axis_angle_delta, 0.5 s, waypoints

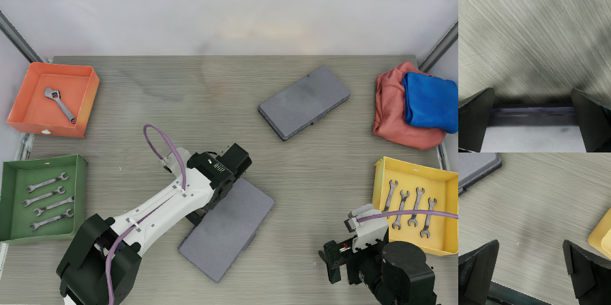R 214 -236 140, 69 28 -67, 38 -93 0, 76. L 340 59 22, 22 31 -92, 79 -61 -1, 93. Camera 135 -7 863, 37 1 -93, 1 -100 0

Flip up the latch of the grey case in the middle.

right rotation: 0.46 -0.33 0.82 0.1; gripper: 7.6
left position: -0.3 0.1 5.7; rotation: 0.15 -0.52 -0.84 5.7; gripper: 8.6
